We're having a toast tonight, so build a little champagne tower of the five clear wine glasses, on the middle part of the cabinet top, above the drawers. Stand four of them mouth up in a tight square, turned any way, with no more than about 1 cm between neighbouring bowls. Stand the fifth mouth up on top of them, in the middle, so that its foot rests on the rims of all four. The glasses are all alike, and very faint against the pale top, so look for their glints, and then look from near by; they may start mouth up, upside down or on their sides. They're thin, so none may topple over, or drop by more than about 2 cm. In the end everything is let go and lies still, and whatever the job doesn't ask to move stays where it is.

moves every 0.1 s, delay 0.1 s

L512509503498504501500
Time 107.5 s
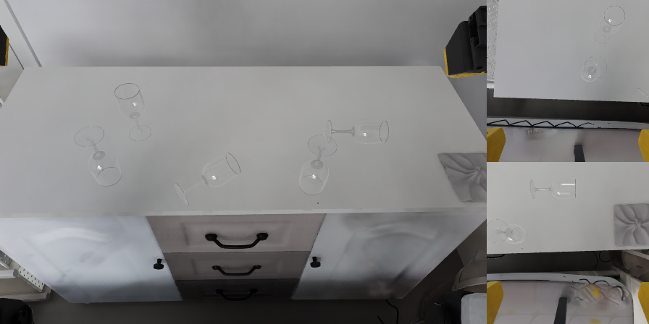C551 R576566336498591542600504495094 L418565341497586551600500506094

L523518507495509502500
L532524510494512503500
L522517509496507502500
L521519509496507503500
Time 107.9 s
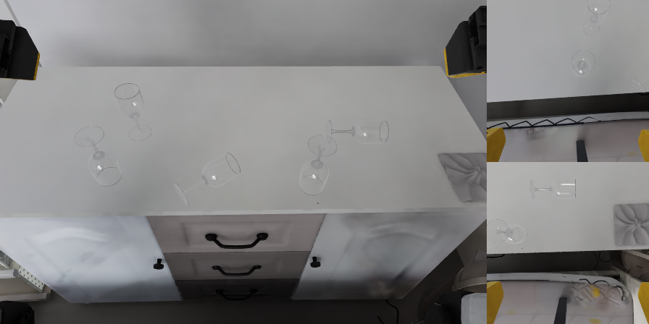C551 R576566336498591542600504495094 L428572342501589546600502493094

L524521510495507503500
L531526511494510503500
L522520509495506502500
L521520509495506503500
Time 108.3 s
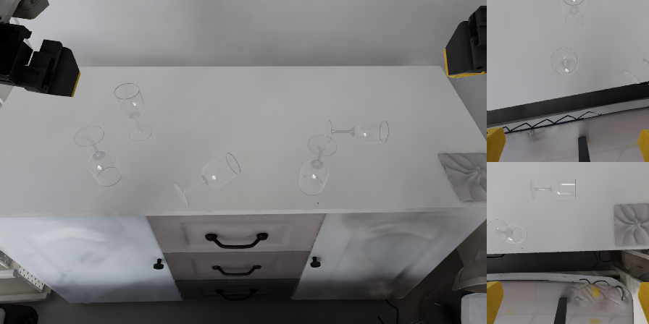C551 R576566336498591542600504495094 L437579344504591540598504482094

L525521511495508503500
L531526512494511503500
L522522509495507502500
L523521508495507503495
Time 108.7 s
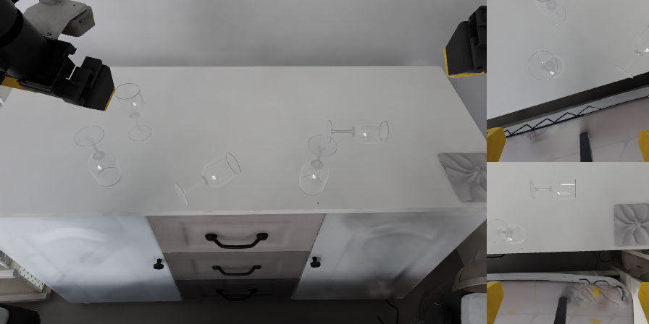C551 R576566336498591542600504495094 L446587347505594534595505471094

L526521510495509503495
L533526512494511503500
L523520509495508503500
L524519509496509503500
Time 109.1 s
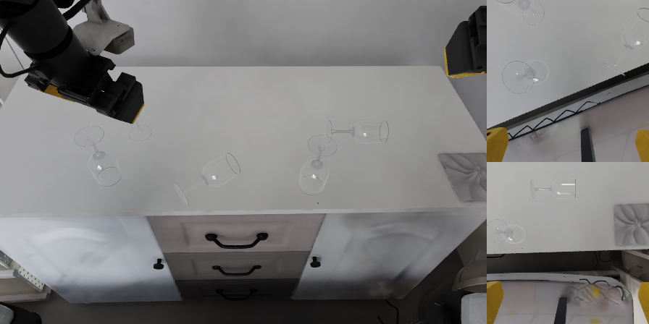C551 R576566336498591542600504495094 L455595348505596526591506460090

L527519510496510503500
L533524513495513503500
L525516512497510502500
L526512514499510501500
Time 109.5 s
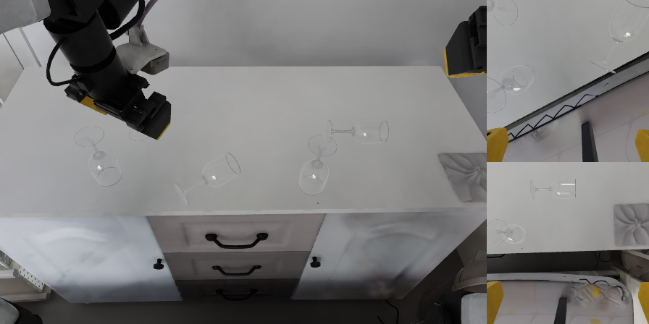C551 R576566336498591542600504495094 L463604349504598517587505451090

L531510516499511501500
L538516518498514501500
L529513514498511501500
L528513514498511501500
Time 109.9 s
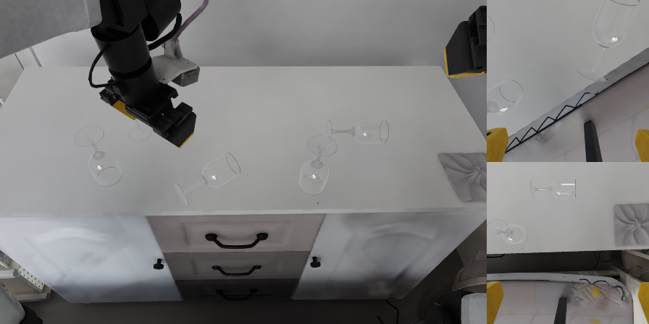C551 R576566336498591541600504495094 L472611351502599512580505441090

L532512516498512501500
L538518516497514501500
L528516510497511501500
L527516509496511501500
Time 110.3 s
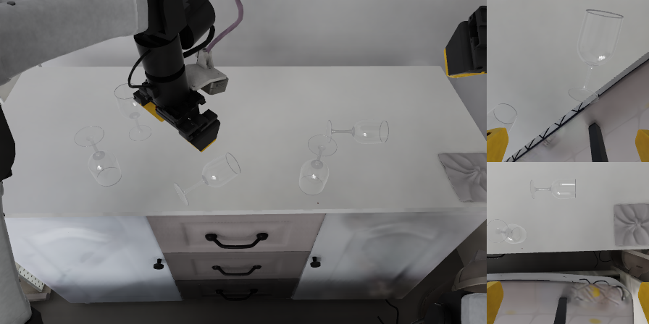C551 R576566336498591541600504495094 L481618355501600508573505432090

L528513510497511500500
L531515511497511500500
L527516507496510500500
L520509506497507499500
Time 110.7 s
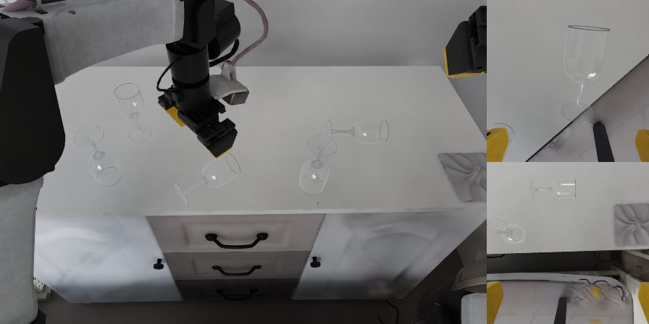C551 R576566336498591541600504495094 L488623357499600503566503425090

L515508505499505498500
L512508504500504498500
L511510502500504498500
L511512502499503498500
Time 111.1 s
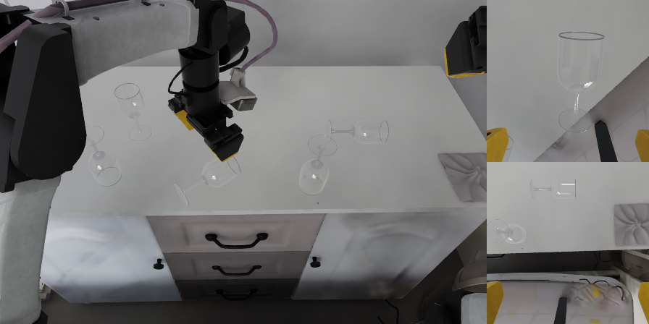C551 R576566336498591541600504495094 L490625357499600503564503423090

L509513500498503499500
L508515499498503499500
L508515500498503499500
L508514498498502499500
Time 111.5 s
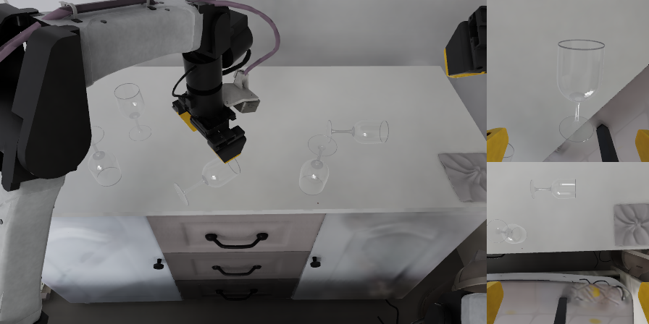C551 R576566336498591541600504495094 L491627358499600503563503422090

L507513497498502500500
L506511497498502500500
L505509497
L504509498
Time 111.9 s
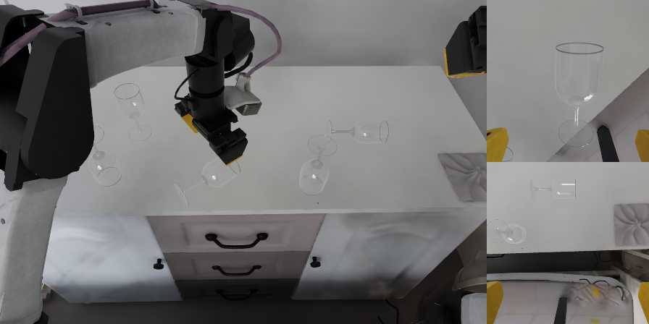C551 R576566336498591541600504495094 L491629358499600503563503422090

L504508498
L504508498
L504507497
L503504498
L502501499
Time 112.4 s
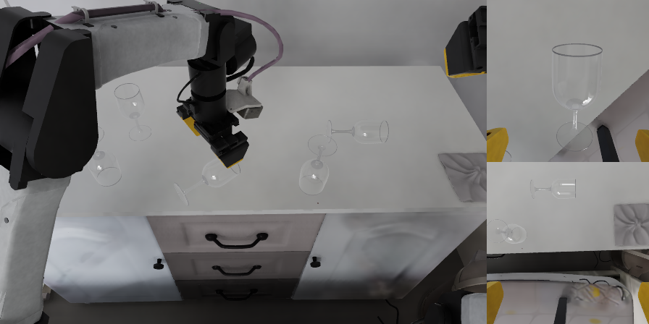C551 R576566336498591541600504495094 L492631357499600501562502421090

hold
hold
hold
L503513501
L506525502
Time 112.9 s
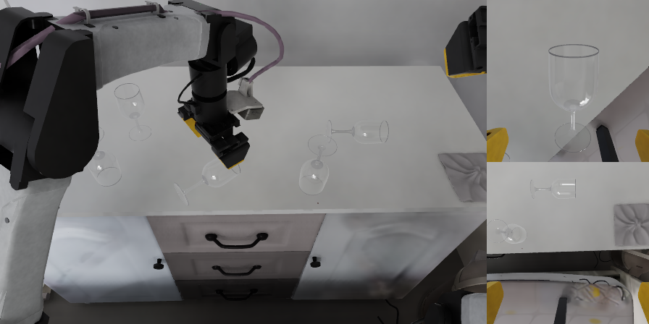C551 R576566336498591541600504495094 L493631358500600502561502421090

L504535499498500500495
L502534496497500501495
L500527497498499501492
L500514498499499500494
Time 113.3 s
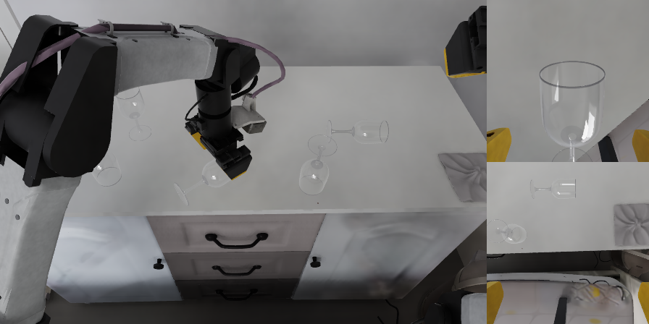C551 R576566336498591541600504495094 L494643358500600501561501421082

L500511498500499500490
L500511499500499500491
L499512499500499500495
L499511498
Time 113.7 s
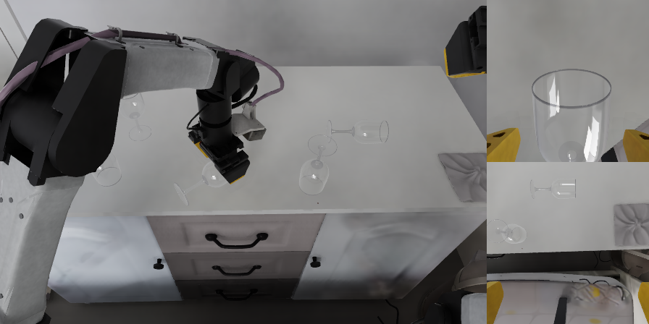C551 R576566336498591541600504495094 L494647358501600502561501421072

L499510498
L499509498
L499509499
L499510498
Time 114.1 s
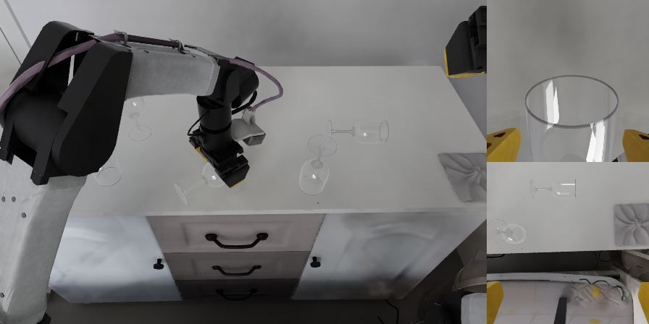C551 R576566336498591541600504495094 L494650358501600502561501421072

L499507498
L499504498
hold
hold
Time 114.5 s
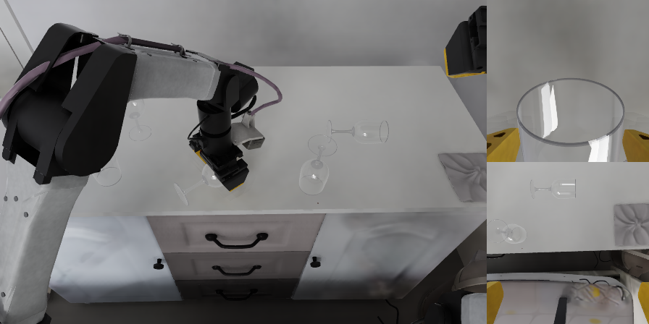C551 R576566336498591541600504495094 L494651358501600501561501421072

hold
L500500500499499501495
L500500500499499501495
L500499501500499500490
L502497502501499499490
L501496502501499500490
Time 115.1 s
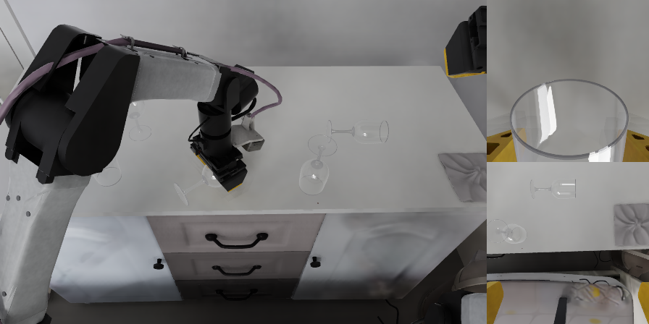C551 R576566336498591541600504495094 L494653357500600500561500421058

L501496501501500500490
L501496502501500499490
L501496503501500499495
L501496502501500500495
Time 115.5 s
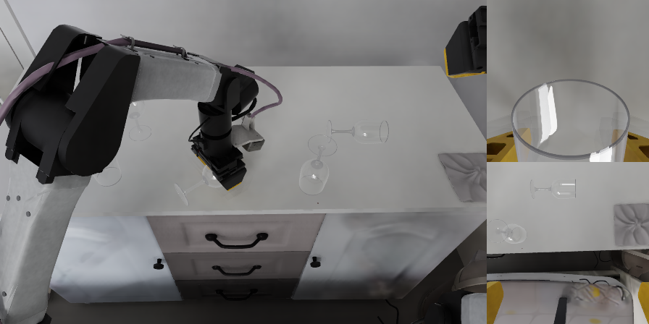C551 R576566336498591541600504495094 L494653357500600500561500421056

L502480504502500499495
L503465507503500498505
L507454519508500491500
L512446531514499485500
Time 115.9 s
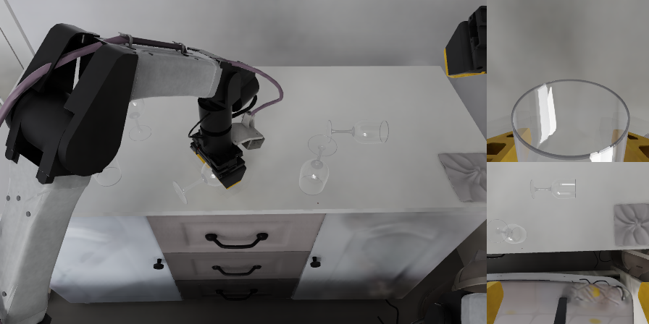C551 R576566336498591541600504495094 L495647358502600501561500421056

L513447534517499481500
L511452537519499478500
L506465531518499479500
L500479519514500481500
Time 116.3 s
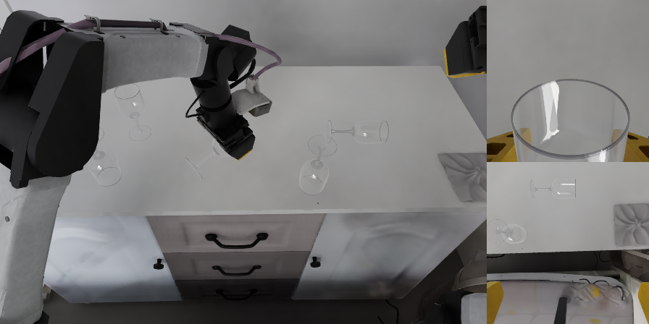C551 R576566336498591541600504495094 L502634371523595522563503423057

L499489512512501482500
L499490511512501482500
L499487513513501481500
L500484514513501481500
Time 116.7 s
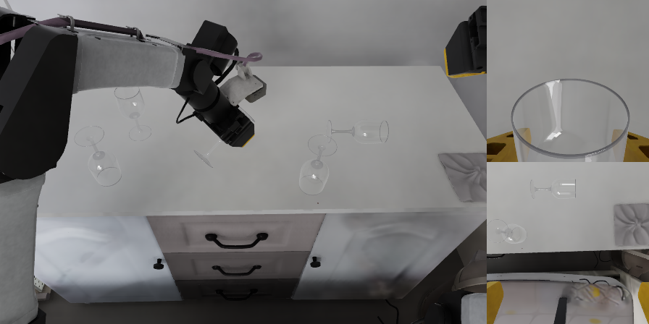C551 R576566336498591541600504495094 L505631378543582538564502423057

L500483513513501481500
L499484512513500481500
L499485510512500480500
L498485509512499480500
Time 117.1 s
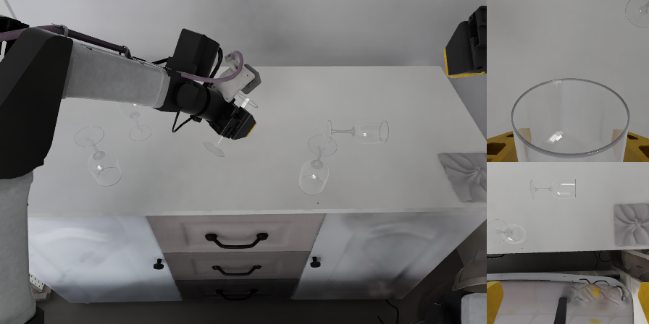C551 R576566336498591541600504495094 L507627384557565550564503423057

L498485509512499480500
L498489508511499481500
L497495507509500481500
L496505506507500482500
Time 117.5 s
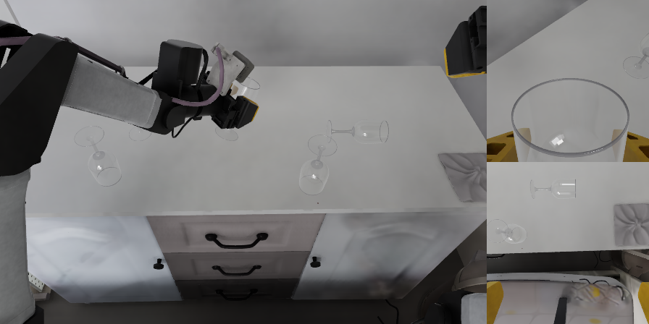C551 R576566336498591541600504495094 L509616389570536562565504424057

L494514505505500483500
L494515505505499483500
L494514505505499484500
L494514506505499484500
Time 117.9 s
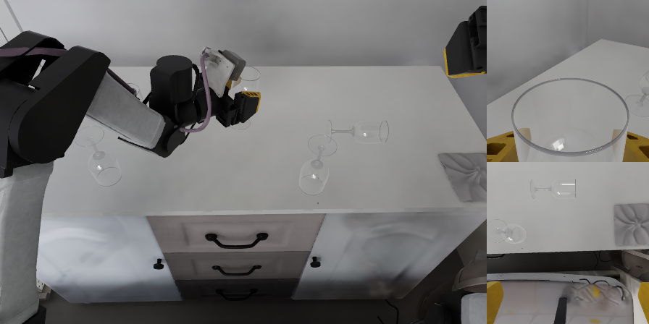C551 R576566336498591541600504495094 L510613392576510565565502424057

L492520504501499490500
L492523504497499495500
L492516505498499498500
L492508505
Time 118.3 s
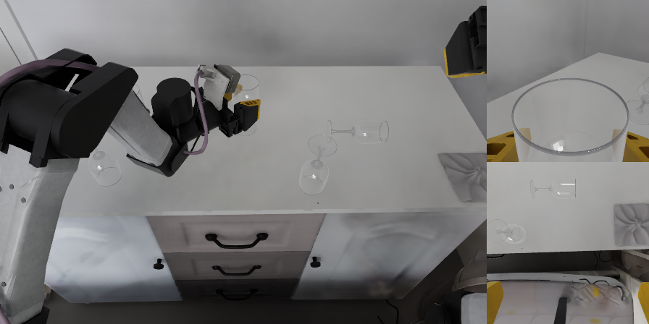C551 R576566336498591541600504495094 L510619391576504564565497424057

L492507506
L492507507502498499500
L492508507502498498500
L492505506502498499500
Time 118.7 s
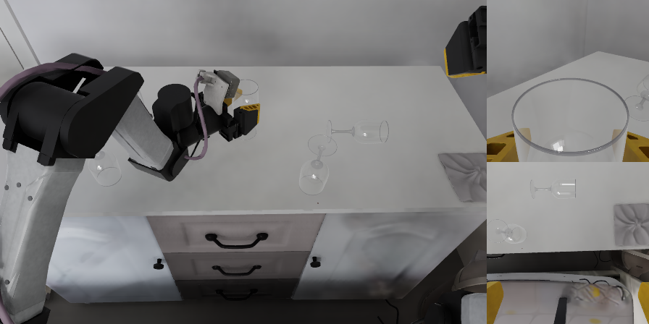C551 R576566336498591541600504495094 L510622391577503564564497424057

L492503506
L492499506
L492499506
L492499506
L492499506
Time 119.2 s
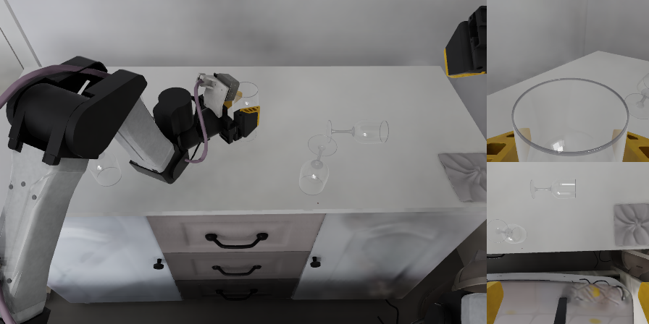C551 R576566336498591541600504495094 L510623391576503564565496424057

L493499506
L496500504
L498500501
hold
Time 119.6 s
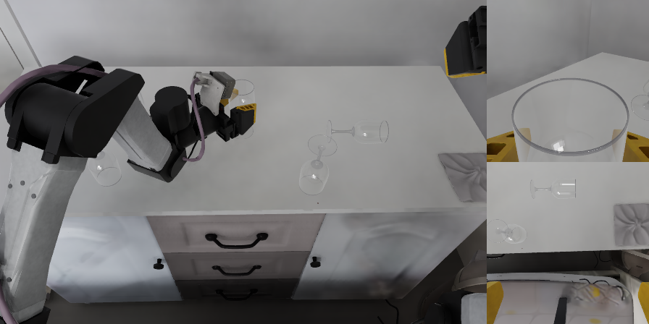C551 R576566336498591541600504495094 L508622393575502566566497425057

hold
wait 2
L500503500
L501506501
L501508501
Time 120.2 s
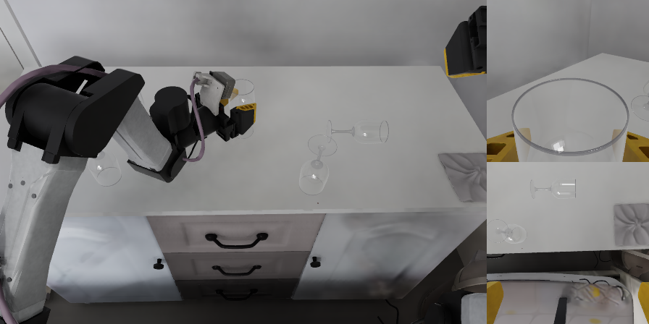C551 R576566336498591541600504495094 L508623393575501566566497425057

L502508502
L502506502
L502505502
L502505501
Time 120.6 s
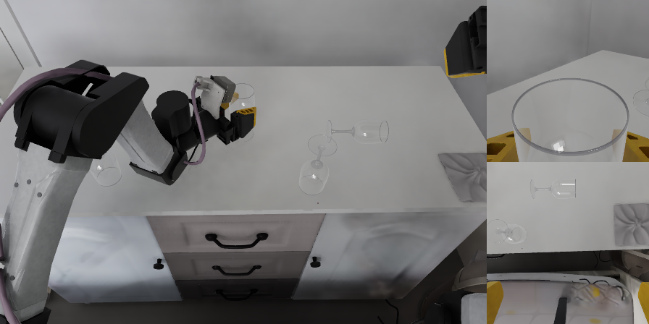C551 R576566336498591541600504495094 L508626393575502566566497425057

L502505501
L502503501
hold
hold
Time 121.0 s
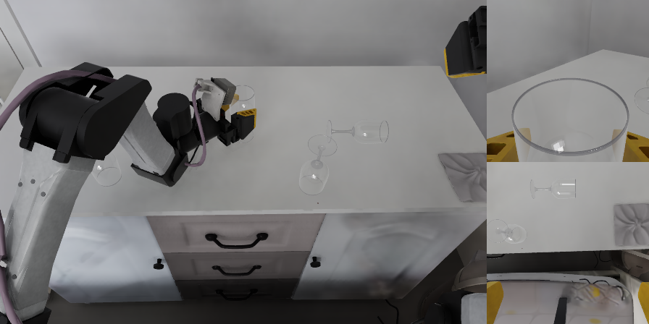C551 R576566336498591541600504495094 L509627394575501566566497425057

hold
hold
L501501499500500501519
L501501499500500501519
L501501499500500500511
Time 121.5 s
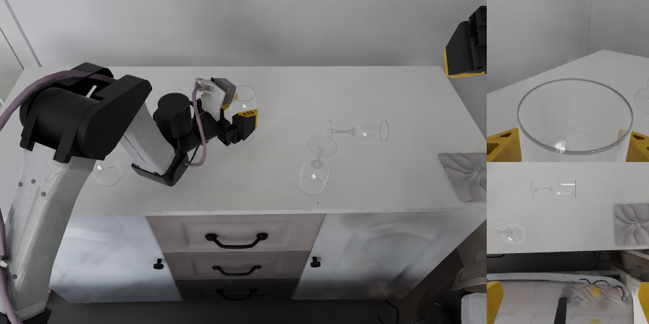C551 R576566336498591541600504495094 L509627394575501566566497425074

hold
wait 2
R490510504 L492497493500500501507
R479520509500499500500 L485492486500500501507
R472528511500499500500 L478488479
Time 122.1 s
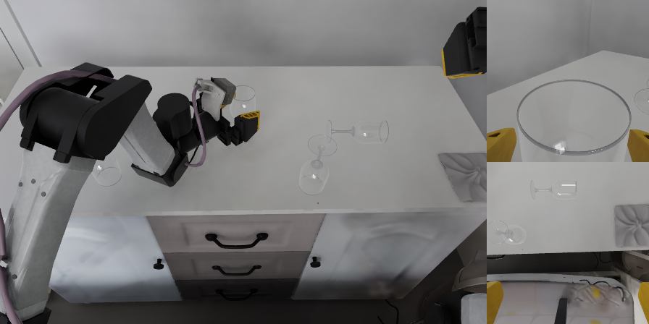C551 R573569338497591542600505497094 L508628392575503566566497425081

R480520506 L481481485
R482519505 L482469489502500497500
R479520508502502499500 L483468488500501496500
R473526509 L481470484498502496500
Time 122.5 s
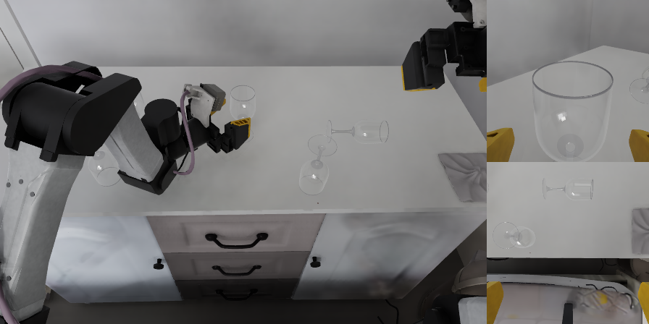C551 R565577341496591542600505500094 L502626388575504566566496425081

R482520505 L484475488498502496500
R483519505501502499495 L487475491495502494500
R480522510502502499495 L489475491491502492500
R473528510501501499500 L489472491488502490500
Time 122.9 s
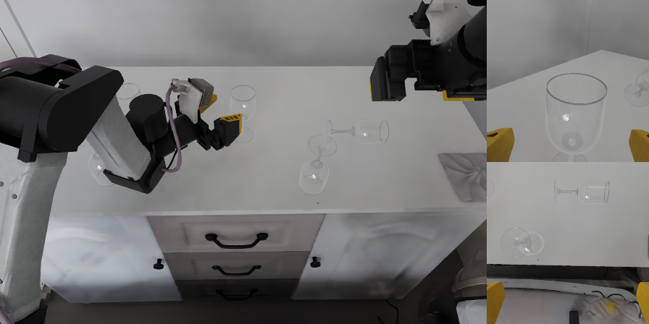C551 R557584345495590543600504501089 L498621386575504566566491425081

R482522506 L491475493491502491500
R482524507498502498500 L491476493490502490500
R480527510 L490479492487502490500
R473532512499501498500 L488476491485502489500
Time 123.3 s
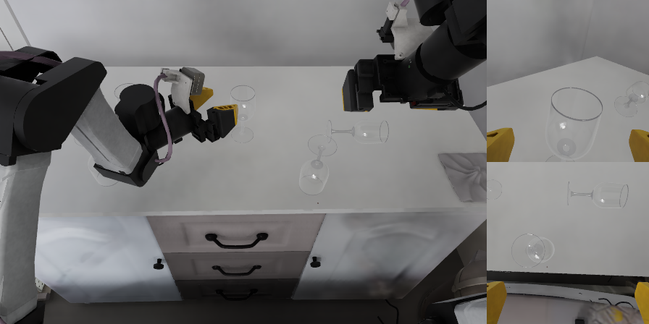C551 R549590348495589544600504503089 L496616386576505565564478426081

R483527507 L490476493490502491500
R483526507499502498500 L490476492490502490500
R480527510501501498500 L490479491487503489500
R475533511 L488477491485503488500
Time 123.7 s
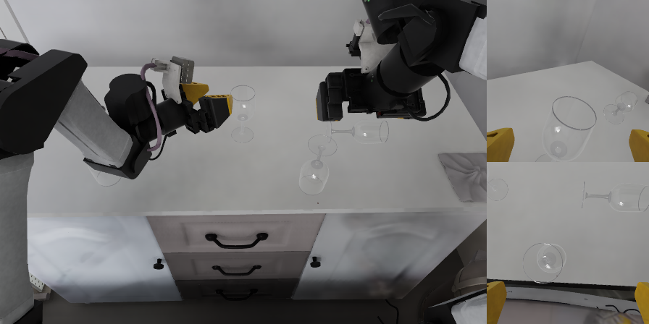C551 R540599352495589545600504504089 L492610386577505564561463430081

R482541506498501498500 L484472490483503486500
R490543503498502498500 L481470488480503484500
R497530500498502498500 L479472486478503483500
R500517498499502498500 L478474485477504482500
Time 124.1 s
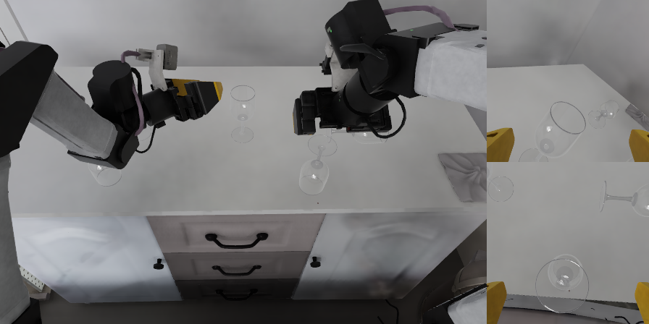C551 R536610353495590544600503504089 L487604386578506562555446436081

R500506500 L477477484477504482500
R500504500 L476480484476505482500
R500504499 L474482482476505482500
R500504499 L474483481476505482500
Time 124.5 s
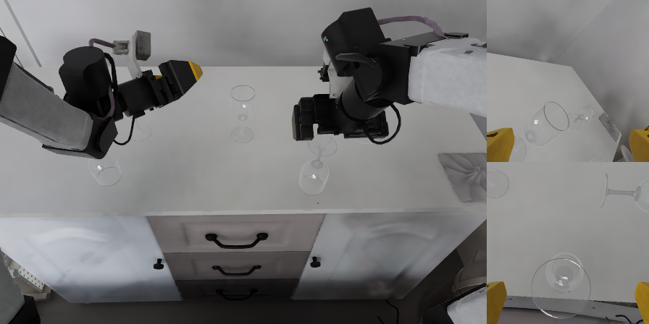C551 R536611353496590544600503503089 L478598385580506560543425450081

R500503499 L474484480476505482500
L475484480476506482500
L476482481476506482500
L477481480475506482500
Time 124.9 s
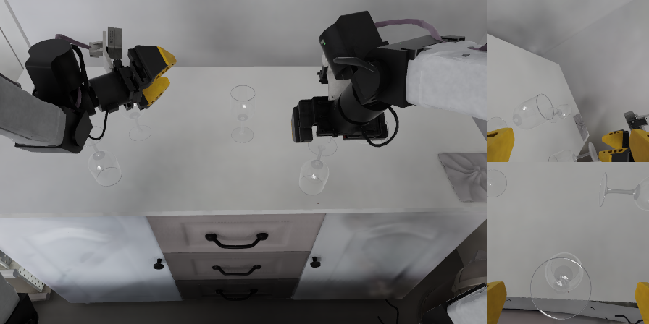C551 R536612353497590544600502503089 L467595384582505557526408470081

L480479481477505483500
L484479482480505484500
L487481484482505486500
L493487486487504490500
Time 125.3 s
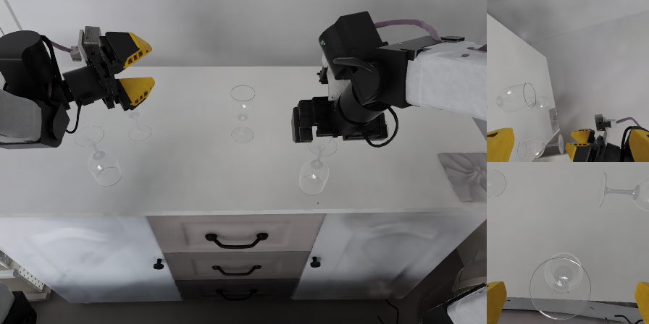C551 R536612353497590544600502503089 L462591382584504555513402486081

L494486488490503492500
L494486489491503493500
L492484489492502494500
L492484490492502494500
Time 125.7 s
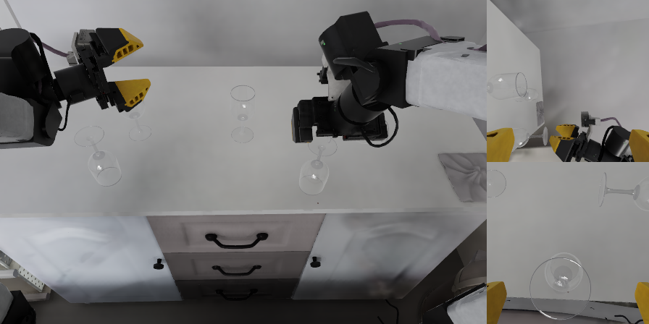C551 R536612353497590544600502503089 L460590381585503553506400496081

L492483490493502494500
L492483491494502494500
L494485492495502495500
L496485493497502497500
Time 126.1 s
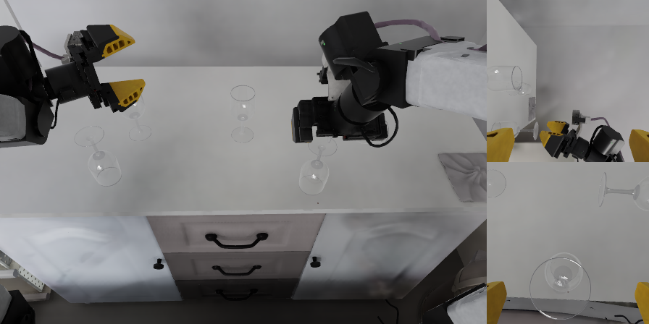C551 R536612353497590544600502503089 L457589380585503552501400503081

L498486493
L498485494
L498485495
L498486495
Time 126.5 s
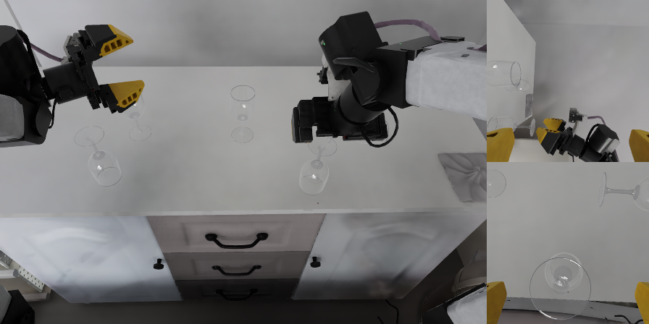C551 R536612353497590544600502503089 L457589380586503551500400505081

L498488496
L499494498
hold
hold
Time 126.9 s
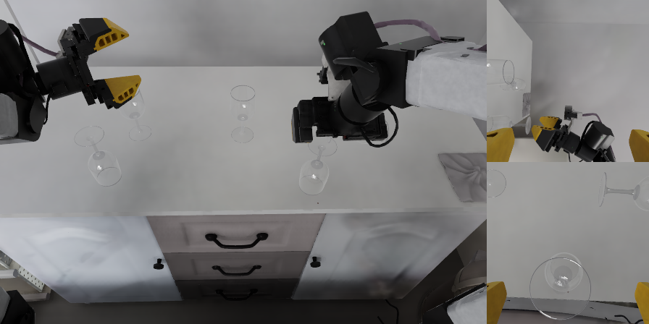C551 R536612353497590544600502503089 L457585379586502551500400504081

hold
R497507500
R494513500499499500500
R494517499
R497515498499500499495
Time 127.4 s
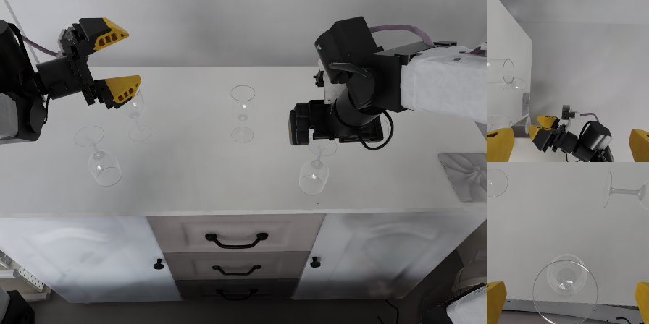C551 R535615353496590544600502504089 L457585379586502551500400504081

R499512499500501500495
R500509500500501500490
R501509500500501499490
R501509500500501499491
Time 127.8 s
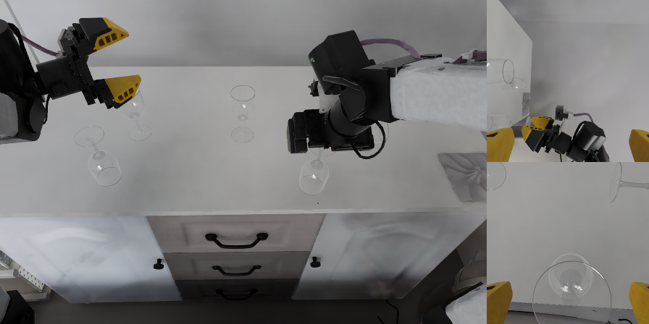C551 R534619353496590544600502505077 L457585379586502551500400504081

R502509499500501499495
R502507500
R502504500
R502501501
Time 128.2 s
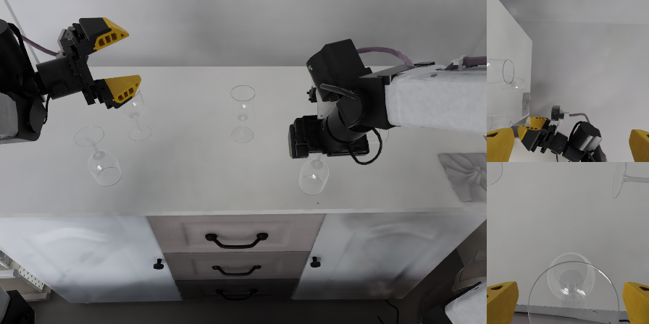C551 R534622353496590544600502505072 L457585379586502551500400504081

hold
hold
hold
R501500500500501500495
R501500500500501500495
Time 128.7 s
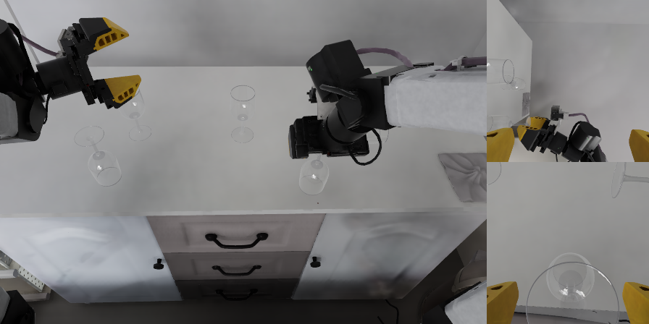C551 R534622353497590544600502504069 L457585379586502551500400504081

R501500500500500500490
R501500500500500500490
R500500500500500500490
R500500500500500500490
